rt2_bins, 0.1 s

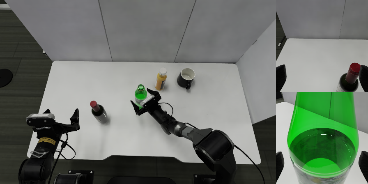R 401 32 129, 73 62 -29, 65 -76 0, 100. L 238 318 334, 89 6 -46, 6 -100 -2, 100. Camera 56 21 942, 42 3 -91, 4 -100 -1

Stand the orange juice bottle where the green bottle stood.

0 124 125 130 128 128 128 1 128 128 128 128 128 128 0
